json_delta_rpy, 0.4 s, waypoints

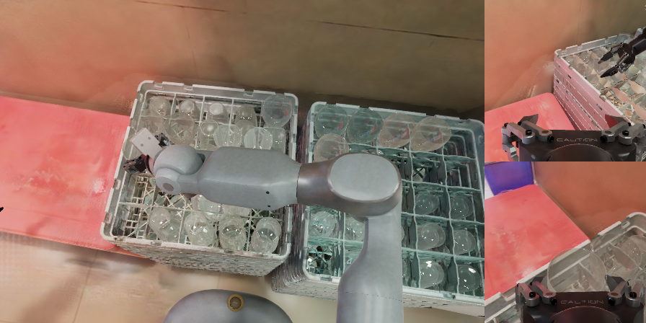R 494 296 821, 39 56 -73, 82 -57 0, 86. L 297 553 944, 68 -43 -59, -50 -86 5, 101. Camera 168 -29 1667, 36 5 -93, 13 -99 0

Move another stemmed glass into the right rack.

{"right": {"position": {"x": 10.0, "y": -2.0, "z": 148.9}, "rotation": {"roll": 0.3, "pitch": -0.6, "yaw": 0.1}, "grip": 0.73}}
